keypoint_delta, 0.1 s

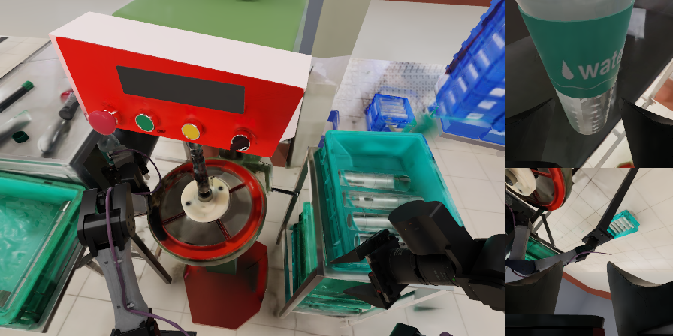R 198 511 155, -42 87 27, 39 44 -81, 56. L -464 730 600, -65 4 76, 76 2 65, 82. Camera 805, 2 77 64, 100 -3 0

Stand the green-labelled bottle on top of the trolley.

R500500500498498504502502496 L491495512494495496502497501
